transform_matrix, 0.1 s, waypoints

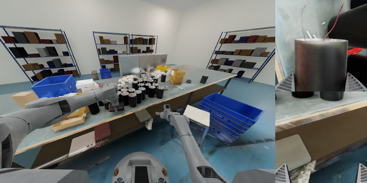R 512 -243 -3, 77 -3 -64, -3 -100 1, 118. L 518 259 88, 45 13 -88, 86 20 47, 87. Base. Camera -114 23 640, 87 0 -50, 0 -100 0
right matrix: 0.637 -0.030 0.770 0.512 -0.008 -0.999 -0.032 -0.243 0.770 0.014 -0.637 -0.003; gripper: 0.118
left matrix: -0.240 0.861 0.448 0.518 0.971 0.200 0.134 0.259 0.025 0.467 -0.884 0.088; gripper: 0.087
base: 0.000 0.000 0.000

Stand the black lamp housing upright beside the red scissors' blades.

right matrix: 0.638 -0.030 0.770 0.512 -0.008 -0.999 -0.032 -0.243 0.770 0.014 -0.638 -0.003
left matrix: -0.204 0.860 0.468 0.514 0.977 0.152 0.146 0.255 0.055 0.487 -0.871 0.100; gripper: 0.046
base: 0.000 0.000 0.001
